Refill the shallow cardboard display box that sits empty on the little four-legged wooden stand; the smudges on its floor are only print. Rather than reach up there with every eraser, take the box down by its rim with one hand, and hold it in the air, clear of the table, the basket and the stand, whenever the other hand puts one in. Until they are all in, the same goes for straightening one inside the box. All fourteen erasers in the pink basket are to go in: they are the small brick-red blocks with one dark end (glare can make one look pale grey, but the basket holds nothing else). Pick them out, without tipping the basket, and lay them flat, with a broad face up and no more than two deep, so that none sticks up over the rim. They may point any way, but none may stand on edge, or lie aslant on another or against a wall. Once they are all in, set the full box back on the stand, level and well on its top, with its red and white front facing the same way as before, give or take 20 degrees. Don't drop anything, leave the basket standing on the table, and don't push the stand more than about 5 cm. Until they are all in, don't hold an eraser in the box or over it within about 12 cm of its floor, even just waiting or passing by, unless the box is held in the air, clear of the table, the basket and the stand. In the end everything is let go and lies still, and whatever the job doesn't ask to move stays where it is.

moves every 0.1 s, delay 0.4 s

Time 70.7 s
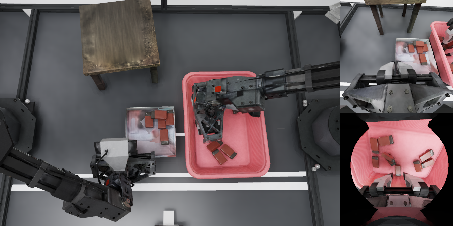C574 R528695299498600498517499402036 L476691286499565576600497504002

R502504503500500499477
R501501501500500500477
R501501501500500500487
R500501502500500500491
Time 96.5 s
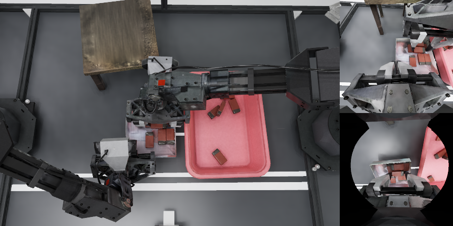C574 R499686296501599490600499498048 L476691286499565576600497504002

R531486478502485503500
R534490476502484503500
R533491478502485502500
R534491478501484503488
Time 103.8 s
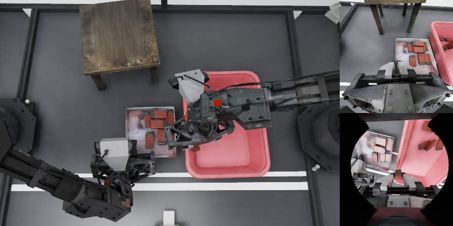C574 R518677283495599489597508524022 L476691286499565576600497504002

R472497507499503500490
R467497506
R469497506
R468496502
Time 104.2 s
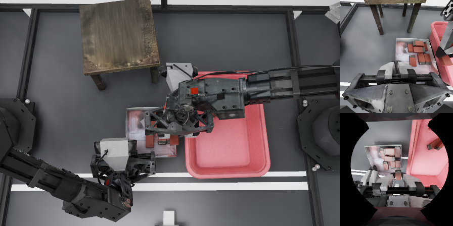C574 R508677287491599487599510506022 L476691286499565576600497504002

R464495499
R474495497
R480502495
R480508492500500501490
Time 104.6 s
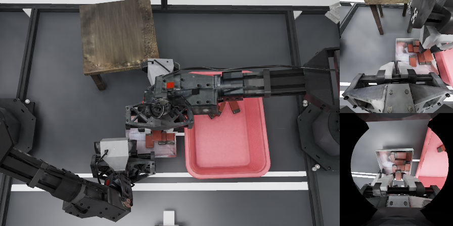C574 R496678290492599487600509504022 L476691286499565576600497504002

R486517491
R494521488
R499518489
R501515490500499500490
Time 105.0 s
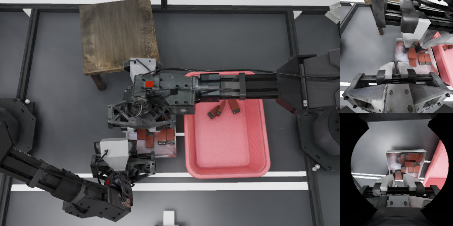C574 R487679291492599486600509503022 L476691286499565576600497504002

R502510491
R502506492
R502502492
R502499492
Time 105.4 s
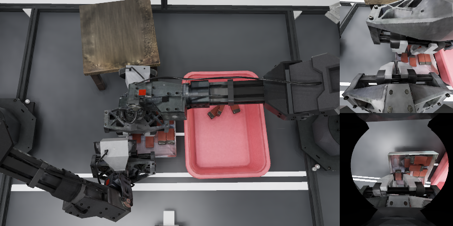C574 R483686290491599487600510503022 L476691286499565576600497504002

R501495495500499501514
R500493499
R499483498500500502500
R498472496500500503493
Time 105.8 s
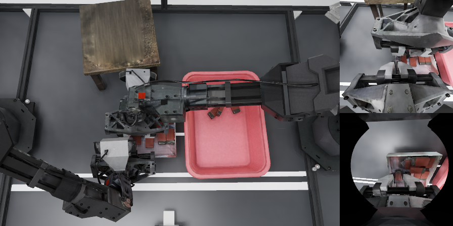C574 R483690289491599487600509503022 L476691286499565576600497504002

R498458498500500503491
R499444502500501504494
R513450507501499504500
R527463509501497503500
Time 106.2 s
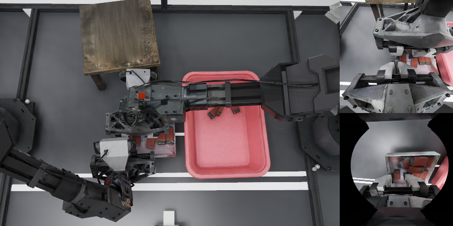C574 R484690289493599487600508503033 L476691286499565576600497504002

R535477511502497502500
R538485512502497501500
R540487511502496501500
R540489511501496501500
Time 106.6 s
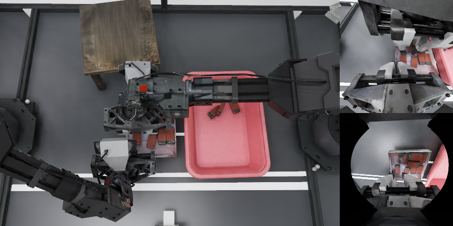C574 R485681290493599487600508504026 L476691286500565576600496504002

R540490511502496501504
R541490512502496501500
R541492511502496501500
R541493510502496501500
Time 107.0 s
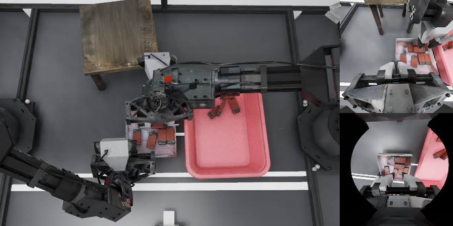C574 R499678295495599489599506510026 L476691286500565576600496504002

R542494511502496500500
R541494511502496500500
R541496511501497500500
R542497511502496500500
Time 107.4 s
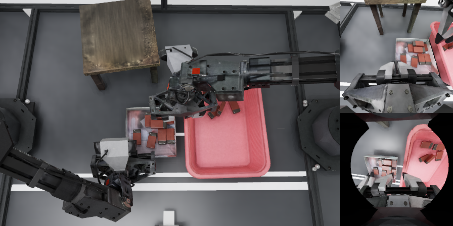C574 R513677299496600491599505515029 L476691286500565576600496504002

R541498511502496500500
R541499511502496500500
R541499510501497500500
R538501509501497499500
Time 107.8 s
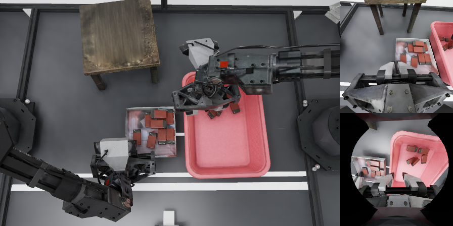C574 R527677303498600493598504520029 L476691286499565576600496504002

R528501506
R522505505501498499500
R520508503
R518509503501498499500
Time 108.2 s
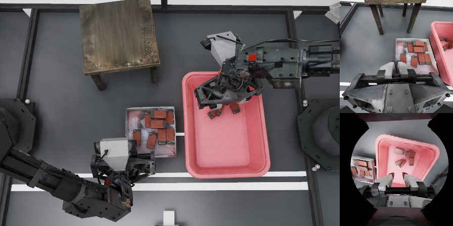C574 R540677307498600494597503525029 L476691286499565576600496504002

R516508503
R513507501501498500500
R512506501
R511505500
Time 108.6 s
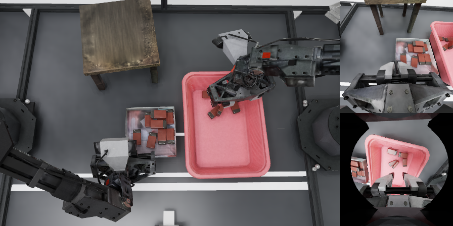C574 R547678309500600495596502528029 L476691286499565576600496504002

R511506501500499499500
R511506500
R509505500
R506503499
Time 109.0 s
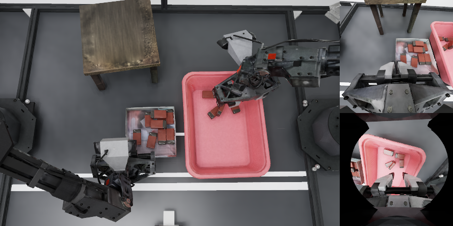C574 R551681311500600497596501530029 L476691286499565576600496504002

R505502499
R504501498
R504502499
R505502499
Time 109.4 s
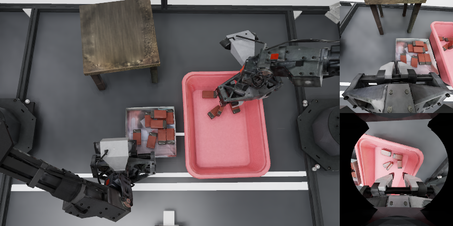C574 R552682311500600497595501530029 L476691286499565576600496504002

R503501499
R502500499
hold
hold
hold
